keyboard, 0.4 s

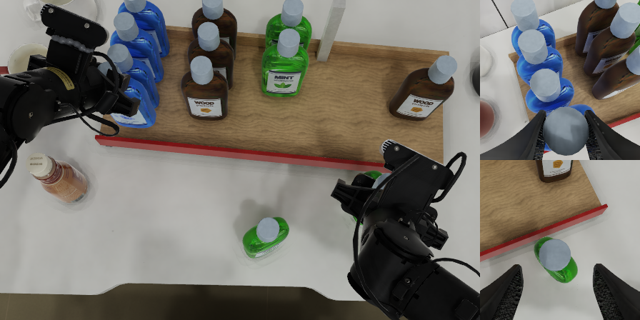R 201 668 142, 27 83 49, 89 -1 -47, 59. L -175 623 296, 24 82 52, 90 1 -43, 31. Camera 864, 0 96 28, 100 0 0

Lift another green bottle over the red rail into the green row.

R> d9 f26 w14 x8 L> a2 f24 e1 j1 x14
